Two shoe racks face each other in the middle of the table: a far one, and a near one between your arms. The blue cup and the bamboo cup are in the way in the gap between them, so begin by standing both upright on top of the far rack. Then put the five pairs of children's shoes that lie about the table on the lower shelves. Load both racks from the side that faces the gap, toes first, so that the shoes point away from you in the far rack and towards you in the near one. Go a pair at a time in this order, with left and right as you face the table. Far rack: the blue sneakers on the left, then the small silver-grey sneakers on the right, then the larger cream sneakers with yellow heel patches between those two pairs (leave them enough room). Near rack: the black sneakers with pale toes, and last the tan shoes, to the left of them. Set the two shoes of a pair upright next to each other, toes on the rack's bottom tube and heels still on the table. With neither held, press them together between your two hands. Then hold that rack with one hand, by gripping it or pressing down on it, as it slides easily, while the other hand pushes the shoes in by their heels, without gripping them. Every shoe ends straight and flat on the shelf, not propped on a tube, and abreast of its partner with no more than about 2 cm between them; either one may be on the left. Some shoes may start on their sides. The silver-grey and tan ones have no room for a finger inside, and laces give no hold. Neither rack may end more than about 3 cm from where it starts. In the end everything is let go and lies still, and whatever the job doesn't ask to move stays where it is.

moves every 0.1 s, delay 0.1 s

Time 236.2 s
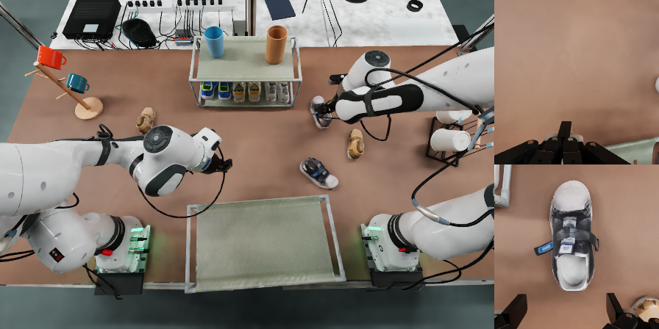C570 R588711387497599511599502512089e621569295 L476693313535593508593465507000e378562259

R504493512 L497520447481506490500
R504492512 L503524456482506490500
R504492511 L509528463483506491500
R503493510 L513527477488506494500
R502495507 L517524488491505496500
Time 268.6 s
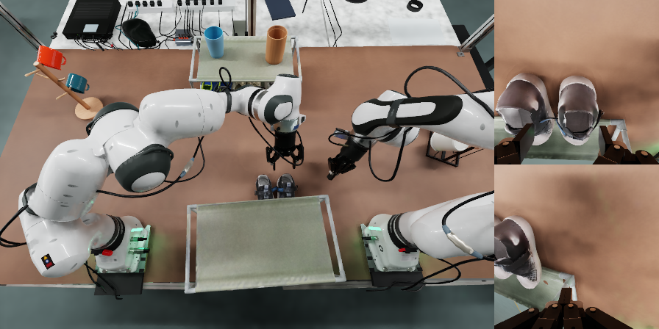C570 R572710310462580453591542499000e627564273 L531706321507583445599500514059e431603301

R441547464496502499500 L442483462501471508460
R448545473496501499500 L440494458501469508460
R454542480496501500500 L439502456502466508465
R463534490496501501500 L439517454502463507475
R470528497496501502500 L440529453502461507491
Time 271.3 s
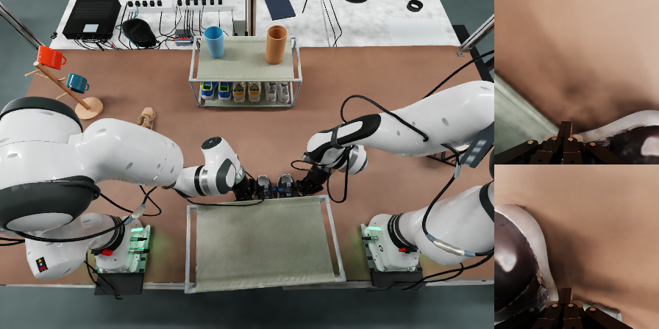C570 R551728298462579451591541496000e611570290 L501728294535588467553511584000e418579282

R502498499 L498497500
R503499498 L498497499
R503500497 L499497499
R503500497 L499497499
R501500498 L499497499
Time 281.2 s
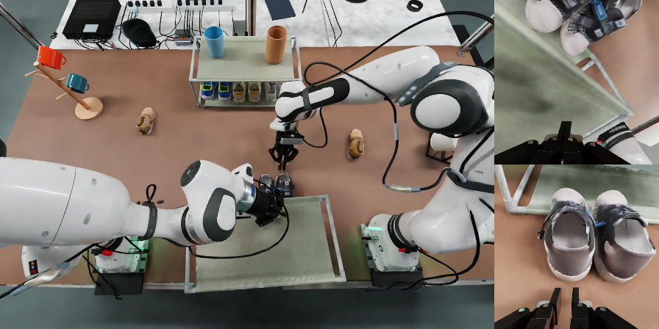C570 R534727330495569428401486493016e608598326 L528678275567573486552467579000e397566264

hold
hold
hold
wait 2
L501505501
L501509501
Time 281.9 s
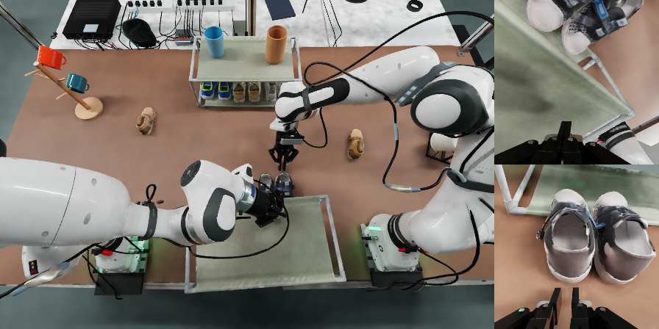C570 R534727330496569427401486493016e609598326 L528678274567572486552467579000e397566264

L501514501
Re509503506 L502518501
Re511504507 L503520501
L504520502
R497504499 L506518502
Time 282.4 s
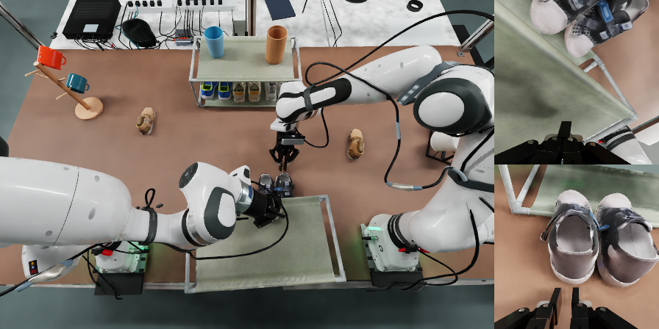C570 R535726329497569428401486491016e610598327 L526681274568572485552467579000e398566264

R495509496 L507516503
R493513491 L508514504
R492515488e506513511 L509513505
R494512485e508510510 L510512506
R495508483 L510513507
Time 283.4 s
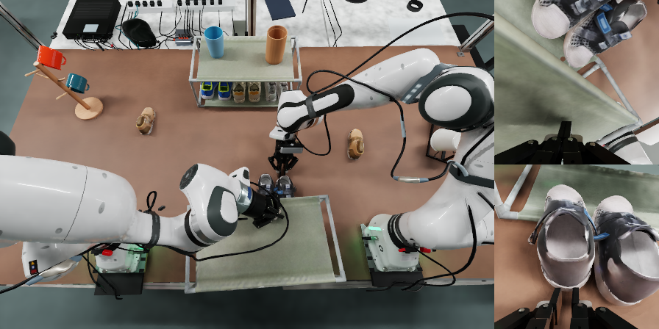C570 R533730320496568427401485492016e614599330 L527684274568571485552467579000e400567265

R503494480 L505513504
R500500500500500500500 L500500500500500500500
R500500500 L500500500
R499500502
R498500501
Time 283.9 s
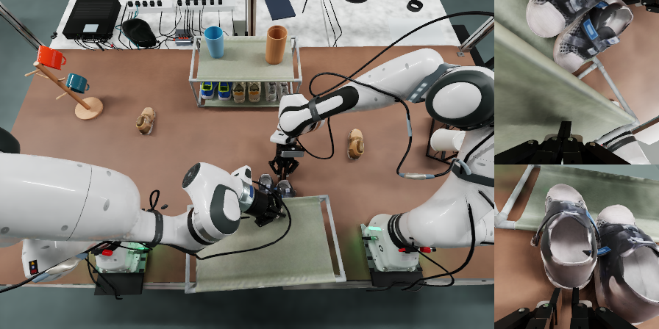C570 R533729317495568426402485492016e616599330 L528684275569571485552467579000e401567266

R498498497500501499500 L500505501500500501500
R498497494500501498500 L501511502501500503500
R499496488 L501511502
R500496483 L501511502
R501495483499501498500e506496499 L501511502
R502493484e508495498 L500511502
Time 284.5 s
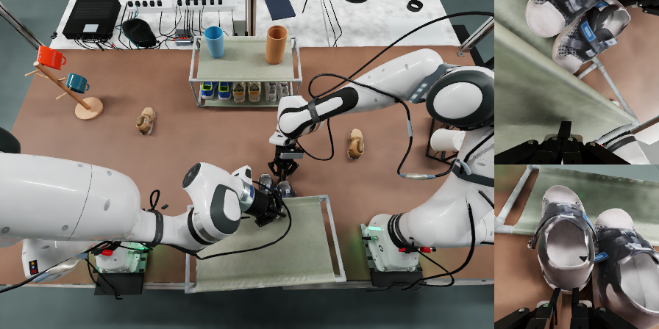C570 R532728313496567426401485492016e616599330 L528684275569571485552467579000e401567266

R502494490 L500511502
R503497495 L500511502
R503499497 L499511502
R503500498 L499511502
R502500498 L498511502
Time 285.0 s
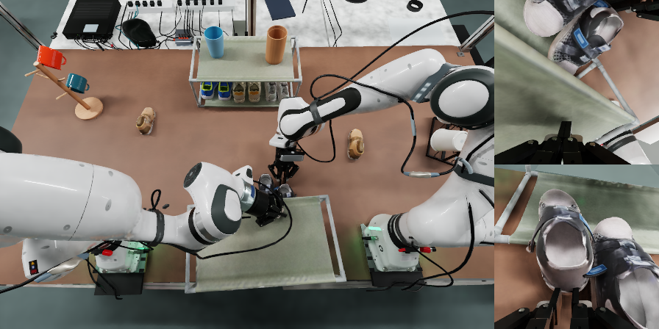C570 R533727311496566425401486493016e617598330 L528684275569571485552466578000e401568266

R502499498 L498511502
R502499499 L498511502
L498511502
L497511502
L497511502
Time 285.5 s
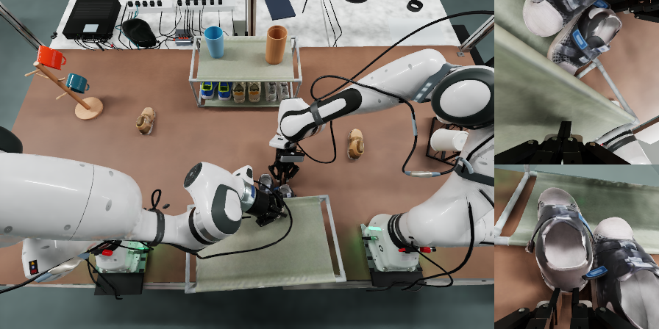C570 R533727311496566425401486493016e618598330 L528684275569571485552466578000e401568266

L497511502
L497511502
L497511502
L497511502
L497511502
L497511502
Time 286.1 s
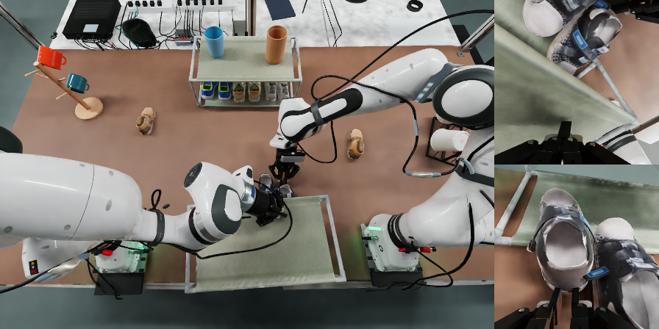C570 R533727311496567426401487493016e618597329 L528684275569571485552466578000e401568266

L497511502
R500499498 L497511502
R500497496 L497511502
R502495491 L497511502
R503493487 L497511502
R504494483498500500500 L497511502
R505495481e508496499 L497511502
R504498480e508498500 L497511502
R503500480 L497511502
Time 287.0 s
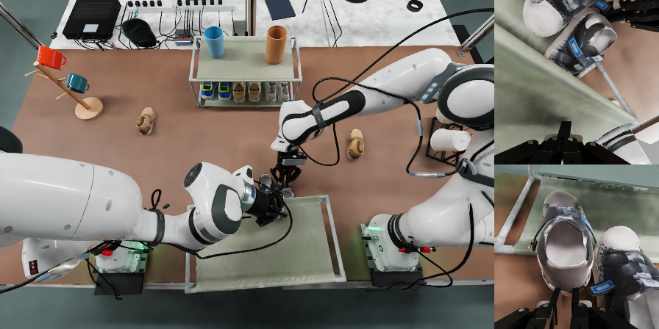C570 R535726306497566425401487492016e619596328 L528684275569571485552466578000e401568266

R503501480498501501500 L497511502
R503502480 L497511502
R502500482 L497511502
R501498483498501501500 L497511502
R500497488 L497511502
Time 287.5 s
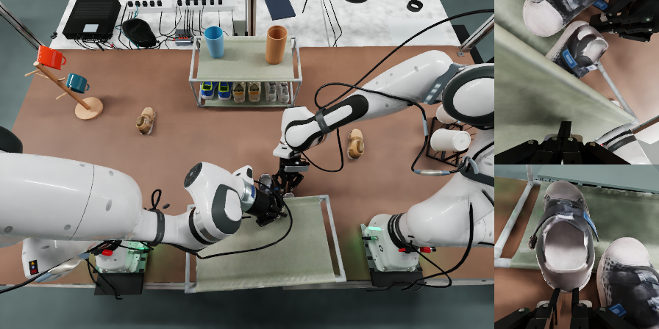C570 R537727300497566425401487492016e620595328 L528684275569571485552466578000e401568266

R499497492 L497511501
R498497494 L497511501
R498498495 L497511501
R497498495 L497511501
R498499496 L497511501
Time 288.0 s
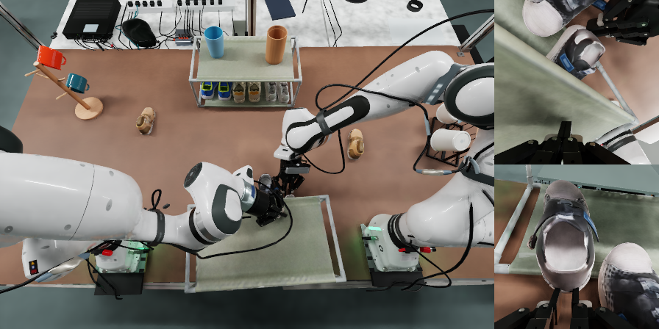C570 R537726298497565424401487493016e621595328 L529684275569571485552466578000e402568266

R498499498 L497511501
L497511501
L497511501
L497511501
L497511501
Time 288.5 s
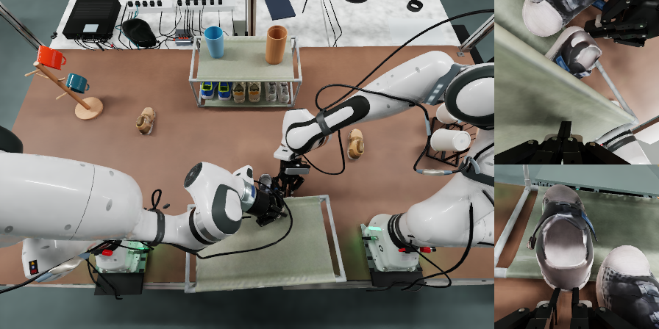C570 R536726297496565424401487494016e621595328 L529684275569571485552466578000e402568266

L497511501
R499500502 L497511501
R499499503 L497511501
R499499503 L497511501
R499499503 L497511501
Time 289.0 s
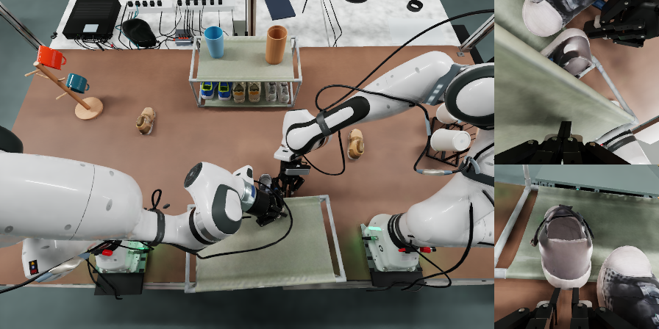C570 R537726297496565424401486493016e621595328 L529684275569571485552466578000e402568266

R500499499 L497511501
R500499496499500501500 L497511501
R502499490499500502500 L497511501
R505499485498500503500 L497511501
R506499481498500503500 L497511501
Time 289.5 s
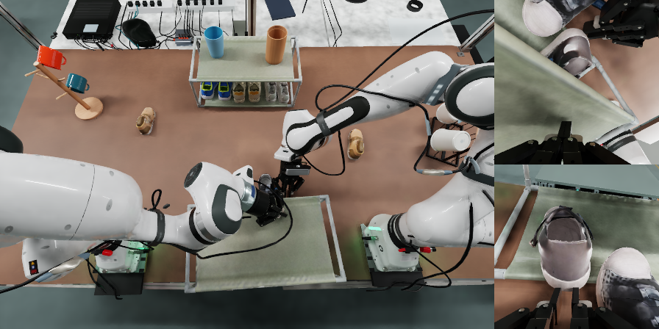C570 R536726296495564423401485493016e621595328 L529684275569571485552466578000e402568266

R507499479498500503500 L497511501
R507498478498500503500e516503505 L497511501
R506498478499500503500e517504506 L497511501
R504498478498500503500 L497511501
R504500478 L497511501
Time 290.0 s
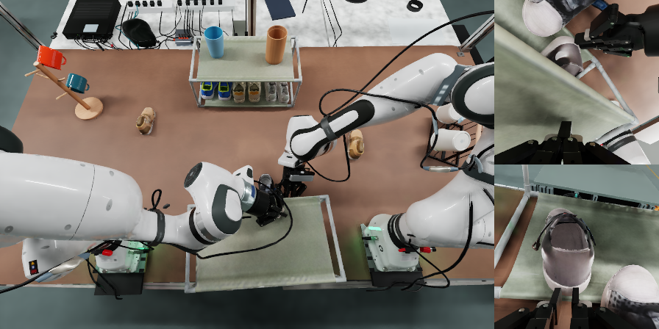C570 R538725289493562422402481494016e624594328 L529684275569571485552466578000e402568266

R502502480 L497511501
R500502481 L497511501
R499502486 L497511501
R498501490e508511509 L497511501
R498501494e508511509 L497511501
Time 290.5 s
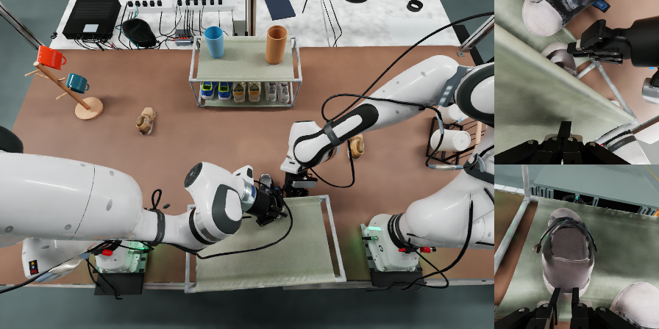C570 R540725284493562422402480493016e625594328 L529684275569571485552466578000e402568266

R498501495 L497511501
R497498500 L496511501
R497496505 L496511501
R495494515 L496511501
R495493525 L496511501
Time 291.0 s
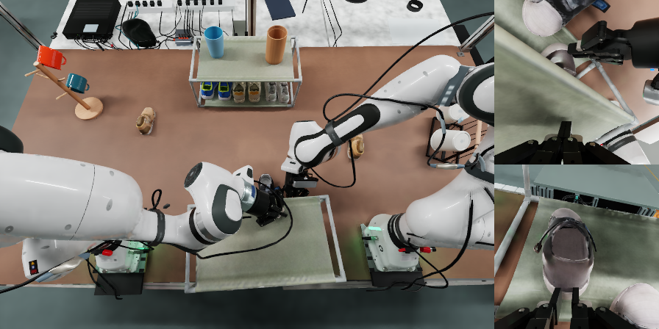C570 R540724285492563423403479493016e626594328 L529684275569571485552466578000e402568266

R494494541 L496511501
R493496555e510522517 L496511501
R492499566e508529521 L496511501
R491501572497500499500 L496511501
R490503569496501499500 L496511501
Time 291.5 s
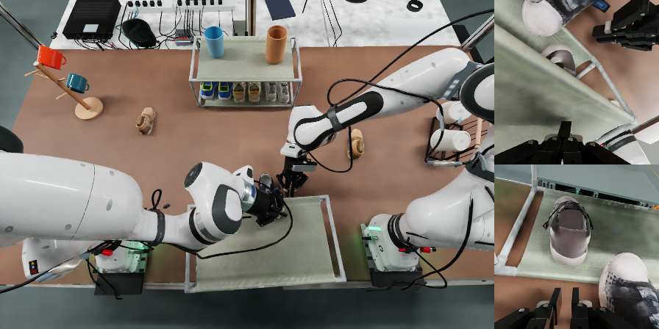C570 R539722302492564424403479492016e629595329 L529684275569571485552466578000e402568266

R490505564496501498500 L496511501
R480508554498500495500 L496511501
R470511547500499492500 L496511501
R453514539503499487500 L496511501
R441517535504499484500 L496511501
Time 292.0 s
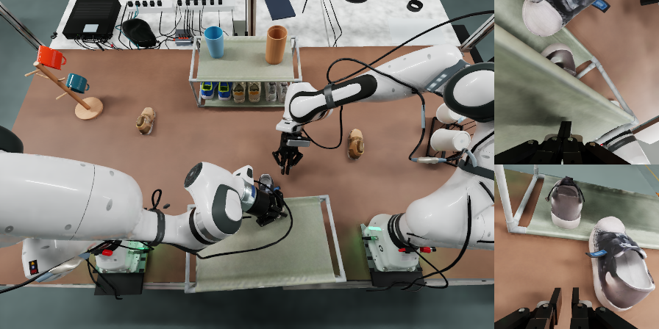C570 R534721324492564424402480494016e626603334 L529684275569571485552466578000e402568266

R442519525504500483500 L496511501
R448521519504500484500 L496511501
R468521508502500487500 L496511501
R484519501501500490500 L496511501
R496516500500501493500 L496511501
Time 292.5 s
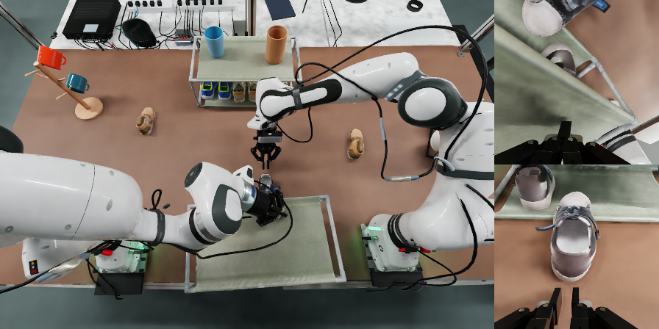C570 R514724330502570428400496492016e608613335 L529684275569571485552466578000e402568266

R503512503499501495500 L496511501
R504510505499501496500 L496511501
R503509505500501496500 L496511501
R503508504499500496500 L496511501
R502508503499500496500 L496511501
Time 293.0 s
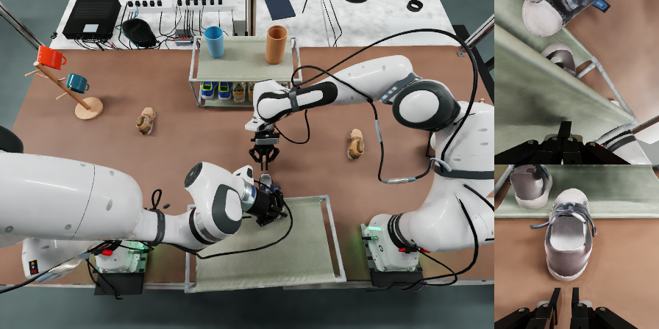C570 R514726330503570428400497493016e606614335 L529684275569571485552466578000e402568266

R501507503499500497500 L496511501
R499506502 L496511501
R498504500 L496511501
R498501499 L496511501
L496511501
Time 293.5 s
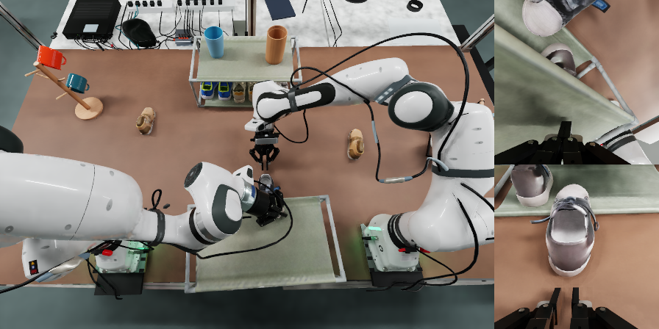C570 R515728330505569427400500494016e605617336 L529684275569571485552466578000e402568266

L496511501
R502498501 L496511501
R503499501 L496511501
R503499501 L496511501
R503499500 L496511501
R503499500 L496511501
R502498500 L496511501
R502498500 L496511501
R503500497 L496511501
R503502494 L496511501
R503505490 L496511501
R504507485 L496511501
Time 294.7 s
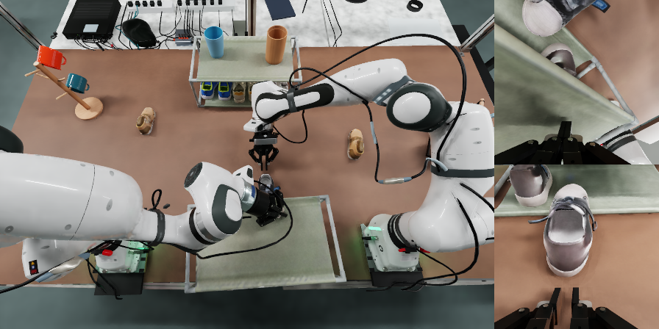C570 R514728330505569427400500493016e605618336 L529684275569571485552466578000e402568266

R503507482 L496511501
R502506480 L496511501
R502502479 L496511501
R502498479 L496511501
R502495478 L496511501
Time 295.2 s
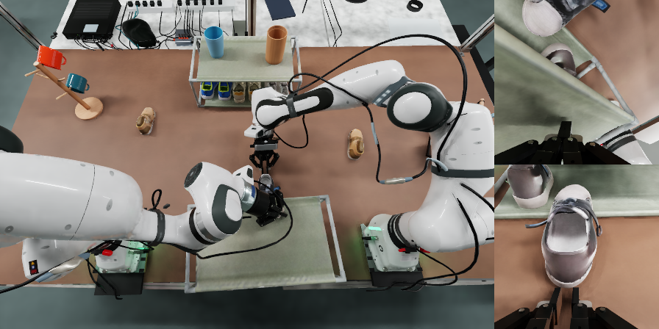C570 R515731324506568427400501492016e605617335 L529684275569571485552466578000e402568266

R501493478 L496511501
R501492476 L496511501
R501492475 L496511501
R501491475 L496511501
R501491475498503501500 L496511501
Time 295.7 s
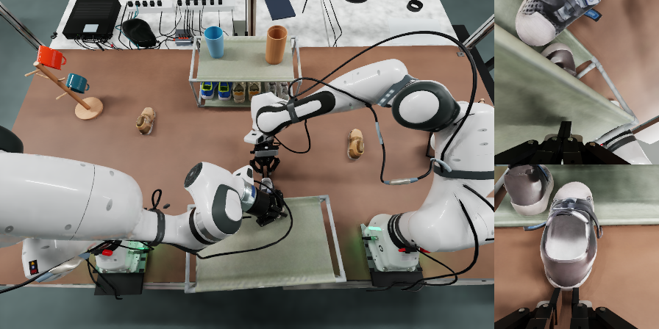C570 R516730318508570429400501491016e605613334 L529684275569571485552466578000e402568266

R501490475498503501500 L496511501
R500489475498503501500 L496511501
R499488478498503501500 L496511501
R499487480498503501500 L496511501
R498489485498503501500 L496511501
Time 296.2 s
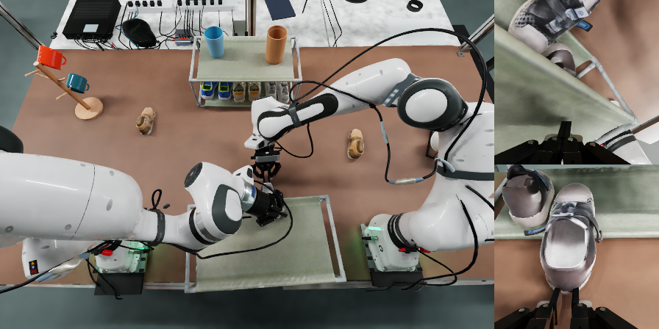C570 R517728312508569428400502490016e606611334 L529684275569571485552466578000e402568266

R498490488498503502500 L496511501
R498492491498504502500 L496511501
R497493492498504502500 L496511501
R497494492498503502500 L496511501
R497494492498503502500 L496511501
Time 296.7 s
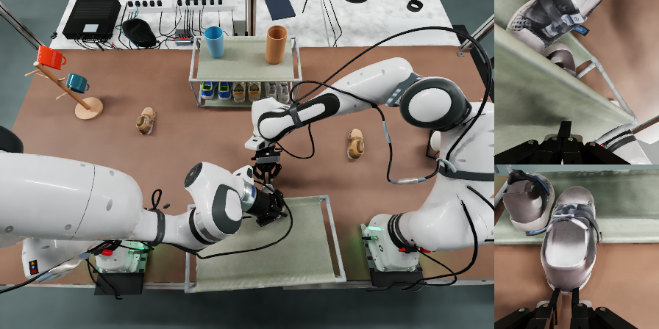C570 R517727311508569428400502491016e607610333 L529684275569571485552466578000e402568266

R498494493 L496511501
R499496495 L496511501
R500497498 L496511501
L496511501
L496511501
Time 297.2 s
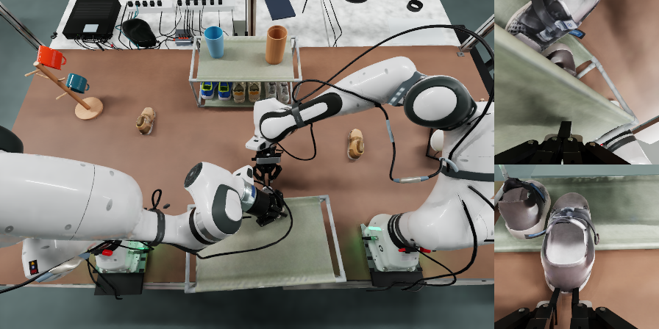C570 R516726309505568426400500493016e608609333 L529684275569571485552466578000e402568266

L496511501
L496511501
L496511501
L496511501
L496511501
L496511501
L496511501
L496511501
R500500499 L496511501
R501498496 L496511501
R501497491 L496511501
R502496486 L496511501
R503497482499500500500 L496511501
R504498480 L496511501
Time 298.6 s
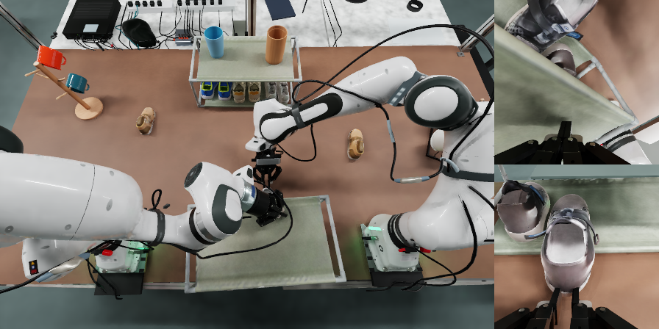C570 R516725307505567426400500493016e608608333 L529684275569571485552466578000e402568266

R505500480 L496511501
R505501480499500499500 L496511501
R504501480 L496511501
R504501480 L496511501
R502501481 L496511501
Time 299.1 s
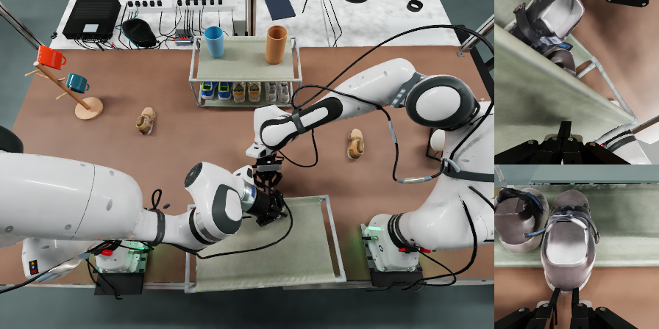C570 R517726300505566425400499492016e608607332 L529684275569571485552466578000e402568266

R502501482499501499500 L496511501
R503500487 L496511501
R503500492 L496511501
R503500494 L496511501
R503500495 L496511501
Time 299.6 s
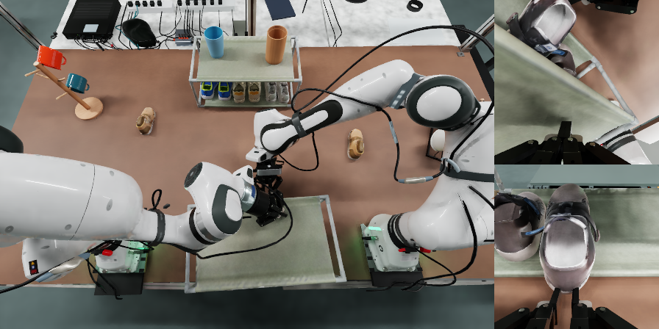C570 R516726297505565424400499492016e608607332 L529684275569571485552466578000e402568266

R503500495 L496511501
R503500495 L496511501
R503500496 L496511501
R502500497 L496511501
R501500498 L496511501
L496511501
L496511501
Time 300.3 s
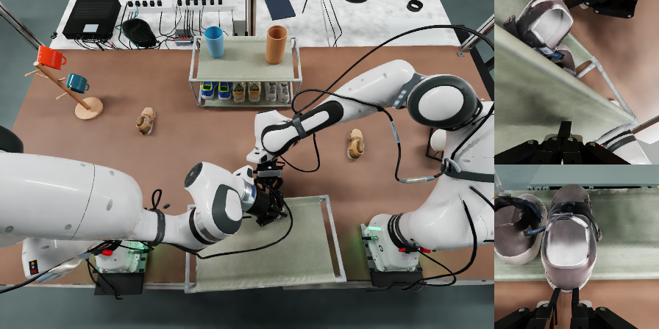C570 R517726296505565424400500493016e608607332 L529684275569571485552466578000e402568266

L496511501
L496511501
L496511501
R499500503 L496511501
R498500504 L496511501
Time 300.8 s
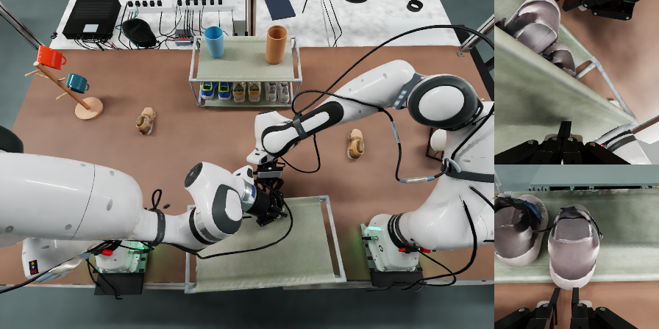C570 R518726295505565424400500493016e608606332 L529684275569571485552466578000e402568266

R498500504 L496511501
R497500500 L496511501
R496500497 L496511501
R494500491 L496511501
R493500486 L496511501
R492500480499499500500 L496511501
R494501477 L496511501
R495501476498500499500 L496511501
R496500476 L496511501
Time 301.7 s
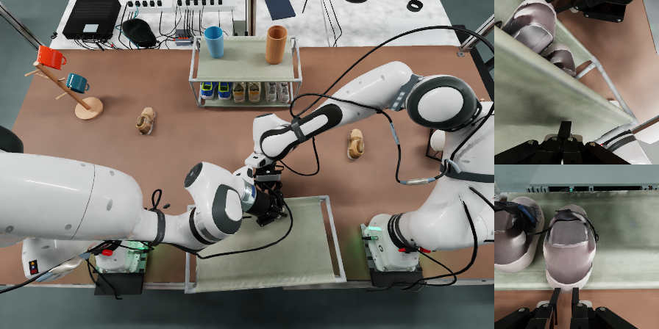C570 R516726291506565425400500493016e607606331 L529684275569571485552466578000e402568266

R497500476497501500500 L496511501
R497500476497500500500 L496511501
R498500477 L496511501
R498500478 L496511501
R497499483 L496511501
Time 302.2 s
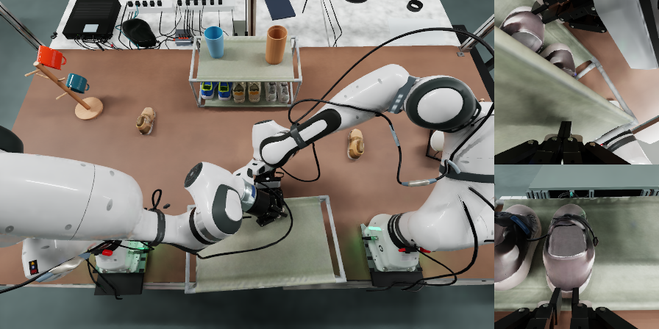C570 R516726284506564424400501492016e606606331 L529684275569571485552466578000e402568266

R497499488 L496511501
R497499492 L496511501
R497499494 L496511501
R497498497 L496511501
R497496500 L496511501
R497493508 L496511501
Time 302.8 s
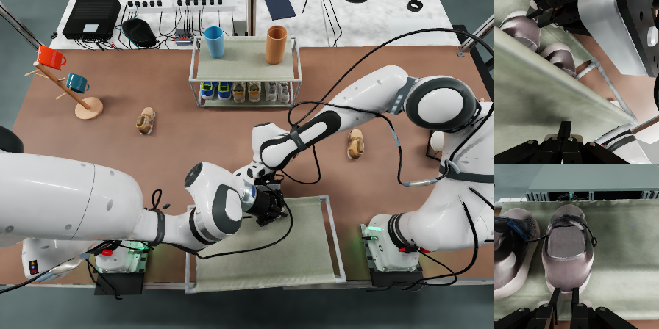C570 R516726282506564423400501492016e606606331 L529684275569571485552466578000e402568266

R496491516 L496511501
R496490526 L496511501
R497491532 L496511501
R498493530 L496511501
R499497525 L496511501
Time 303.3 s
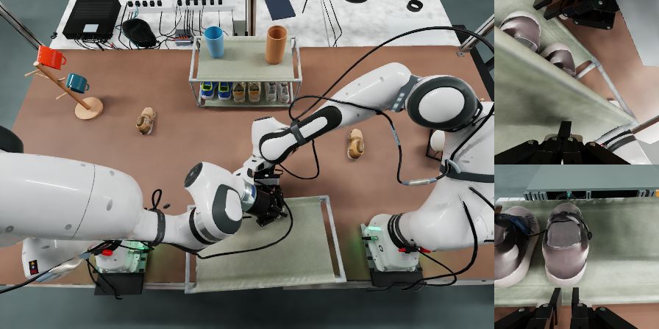C570 R514724288505564423400501494016e606606331 L529684275569571485552466578000e402568266

R500499515 L496511501
R500501508498497501500 L496511501
R501502504498497501500 L496511501
R501502503498497501500 L496511501
R501502503498497501500 L496511501
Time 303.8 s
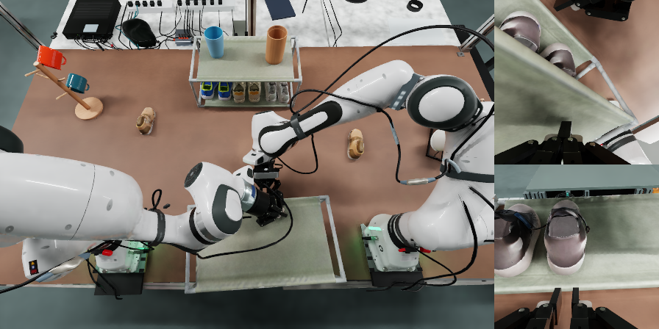C570 R514723293504564423400502495016e607606331 L529684275569571485552466578000e402568266

R501502503498497501500 L496511501
R499502503499498501500 L496511501
R498503502 L496511501
R497503500 L496511501
R498503498 L496511501
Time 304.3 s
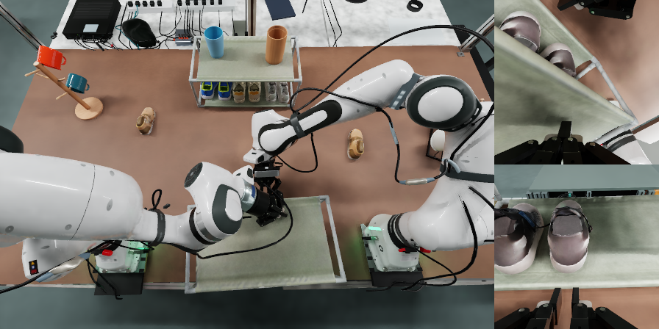C570 R515723294505563423400501494016e607607332 L529684275569571485552466578000e402568266

R499502499 L496511501
L496511501
L496511501
L496511501
L496511501
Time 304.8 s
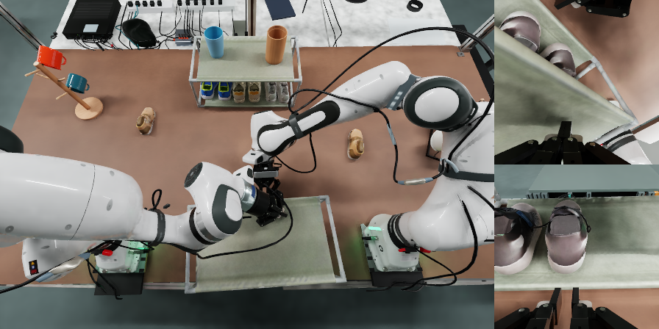C570 R514724293505563422400500493016e606608332 L529684275569571485552466578000e402568266

L496511501
L496511501
L496511501
R506500497500500500484 L496511501
R511502495500500500484 L496511501
R522504489500500500485 L496511501
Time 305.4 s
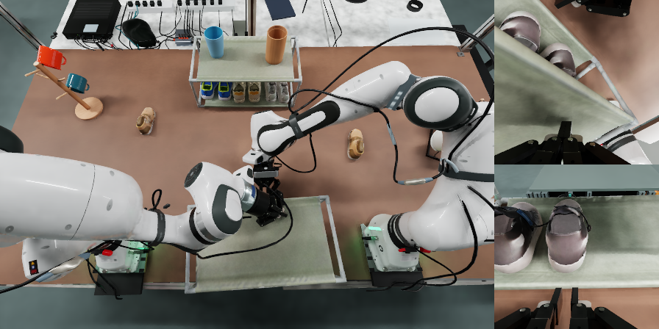C570 R514724293506563423400501493000e607608332 L529684275569571485552466578000e402568266

R534507483 L496511501
R535507483 L496511501
R532505485 L496511501
R522500490 L496511501
R514497494503500501500 L496511501
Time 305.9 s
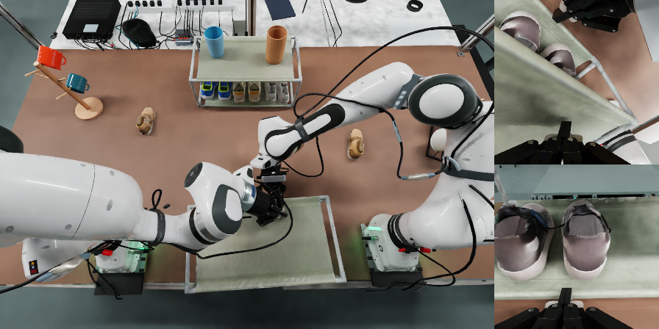C570 R523727288506560421400501493000e610608333 L529684275569571485552466578000e402568266

R509495492504500501500 L496511501
R507495488504500501500 L496511501
R508496481504500501500 L496511501
R509496477504500500500 L496511501
R509497477503501500500 L496511501
